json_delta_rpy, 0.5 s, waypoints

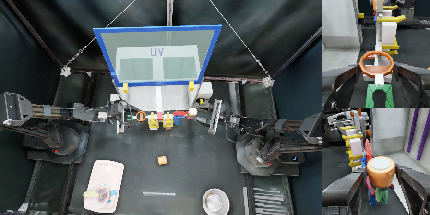R 134 -132 198, 22 97 -5, 98 -22 3, 37. L 113 101 154, 13 -95 -30, -99 -13 -2, 45. Camera -192 -4 1000, 39 2 -92, 6 -100 1

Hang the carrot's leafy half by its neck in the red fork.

{"right": {"position": {"x": -0.2, "y": 5.1, "z": -8.8}, "rotation": {"roll": -0.3, "pitch": 0.1, "yaw": -0.4}, "grip": 0.00}, "left": {"position": {"x": 0.8, "y": 1.0, "z": -2.3}, "rotation": {"roll": 0.1, "pitch": -0.2, "yaw": -0.4}, "grip": 0.00}}
